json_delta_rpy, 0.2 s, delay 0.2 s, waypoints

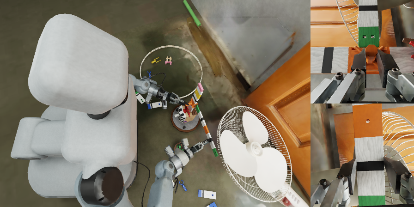R 459 -16 310, 86 50 -7, 7 1 100, 40. L 360 198 311, 90 -45 0, 0 0 -100, 15. Camera 159 -190 1290, 1 38 -93, 100 -3 0

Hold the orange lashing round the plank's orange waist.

{"right": {"position": {"x": -2.5, "y": 8.3, "z": -0.3}, "rotation": {"roll": -0.5, "pitch": 0.1, "yaw": -0.4}, "grip": 0.00}, "left": {"position": {"x": -0.2, "y": 0.1, "z": 0.0}, "rotation": {"roll": -0.2, "pitch": 0.2, "yaw": 0.8}, "grip": 0.00}}
